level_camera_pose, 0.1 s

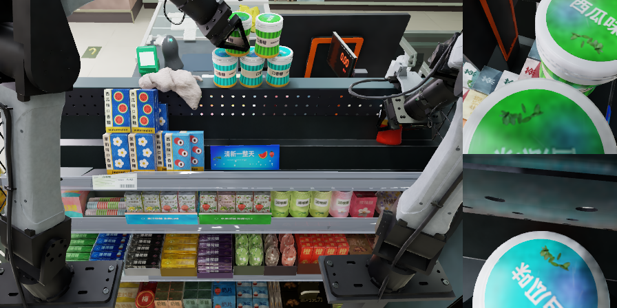R 372 476 580, -14 89 44, 99 9 15, 50. L 16 301 650, 67 70 26, 35 2 -94, 64. Camera 551, 1 70 71, 100 -1 0
R593619395486589544599509515050 L504575412567570526535502406064

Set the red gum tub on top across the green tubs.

R592612395485584553598508516038 L499568410567570526535502406065
